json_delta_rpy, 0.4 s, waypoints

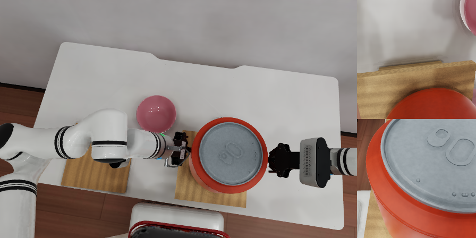R 285 -222 129, 7 53 -85, 100 1 9, 0. L 287 2 129, 15 -42 -90, 99 -1 17, 0. Camera 167 13 829, 28 3 -96, 12 -99 0

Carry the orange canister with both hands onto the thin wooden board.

{"right": {"position": {"x": -0.2, "y": 16.1, "z": 22.9}, "rotation": {"roll": 2.0, "pitch": -0.4, "yaw": 0.5}}, "left": {"position": {"x": -1.7, "y": -16.3, "z": 22.9}, "rotation": {"roll": -2.8, "pitch": -0.4, "yaw": -1.0}}}
